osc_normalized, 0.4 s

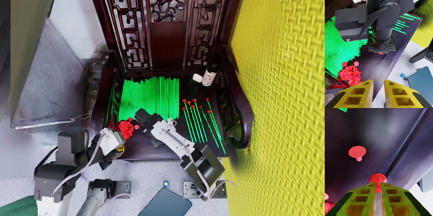R 240 -3 54, -3 -2 -100, -86 -50 4, 4. L 172 121 281, 39 -58 -71, -82 -58 2, 13. Camera 75 -45 906, 36 1 -93, -1 -100 -2

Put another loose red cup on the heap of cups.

[0.005, 0.003, 0.004, -0.003, -0.003, 0.000, 1.00, 0.000, 0.000, 0.000, 0.000, 0.000, 0.000, 0.73]
